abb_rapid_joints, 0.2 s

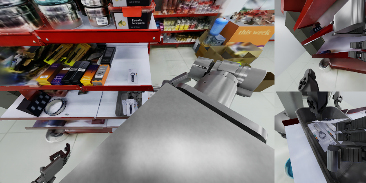R joints -101 43 -138 83 -136 -35 21, 367 -314 94, -31 61 -73, -91 2 41, 39, tips -59 -67 136, -68 -112 134, -45 -132 134, -6 -90 64. L joints -110 -70 -152 2 -33 -69 60, 494 432 -28, 85 45 -28, 41 -89 -22, 129, tips -62 47 147, -94 191 126, -74 219 119, -11 105 32. Torso joints 21. Base. Head -45 55. Camera 43 -43 802, 42 -40 -81, -70 -71 -2
T_ROB_R: MoveAbsJ [-101.0,43.1,-138.4,82.5,-136.0,-35.0,20.8], vmax, fine, tool0;
T_ROB_R: g_MoveTo 39.0;
T_ROB_R: Set_thumb [-59.2,-66.8,136.3];
T_ROB_R: Set_index [-67.6,-112.1,133.6];
T_ROB_R: Set_middle [-44.6,-131.6,133.6];
T_ROB_R: Set_ring [-5.5,-90.2,64.3];
T_ROB_L: MoveAbsJ [-109.7,-69.7,-151.8,2.0,-33.4,-68.5,60.1], vmax, fine, tool0;
T_ROB_L: g_MoveTo 128.9;
T_ROB_L: Set_thumb [-62.0,47.2,146.6];
T_ROB_L: Set_index [-94.2,191.0,126.2];
T_ROB_L: Set_middle [-73.7,218.8,119.2];
T_ROB_L: Set_ring [-11.2,104.7,32.1];
Set_torso [20.7];
Set_base [0.0,0.0,0.0];
Set_head [-44.9,54.9];

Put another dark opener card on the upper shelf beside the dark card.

T_ROB_R: MoveAbsJ [-106.5,46.9,-134.6,85.0,-131.6,-34.9,15.2], vmax, fine, tool0;
T_ROB_R: g_MoveTo 38.5;
T_ROB_R: Set_thumb [-59.3,-68.7,134.8];
T_ROB_R: Set_index [-65.9,-108.7,131.3];
T_ROB_R: Set_middle [-42.7,-127.5,131.2];
T_ROB_R: Set_ring [-5.6,-90.1,63.9];
T_ROB_L: g_MoveTo 129.0;
T_ROB_L: Set_thumb [-61.6,47.1,146.6];
T_ROB_L: Set_index [-94.6,191.6,126.0];
T_ROB_L: Set_middle [-73.6,218.8,119.3];
T_ROB_L: Set_ring [-11.1,104.7,32.2];
Set_base [-0.1,0.1,0.0];
Set_head [-44.8,54.9];
